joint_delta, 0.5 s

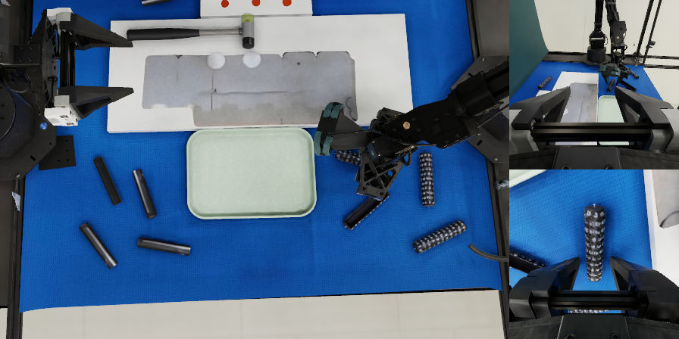R joints 19 4 46 1 42 38, -91 -214 12, 0 -2 -100, 94 -33 1, 42. L joints 0 -55 69 -2 -9 0, 3 183 281, 3 -100 -10, -100 -3 4, 62. Camera -268 10 925, 19 -1 -98, -4 -100 0

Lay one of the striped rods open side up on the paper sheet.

R497497502504494496467 L500500500500500500488
